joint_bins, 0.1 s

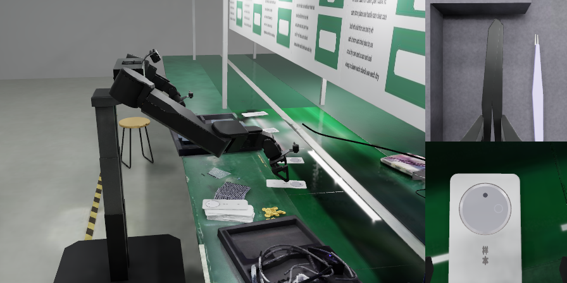R joints -59 14 75 -56 -75 -54 42, 626 -157 50, 47 -13 -87, -24 -97 2, 99. L joints -20 -81 -11 51 81 -34 -29, 260 720 76, 42 2 -91, 6 -100 1, 12. Camera 88 -1758 806, 13 93 -34, 99 -14 0

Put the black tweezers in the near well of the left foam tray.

128 128 128 128 128 128 128 255 128 128 128 128 128 128 128 2
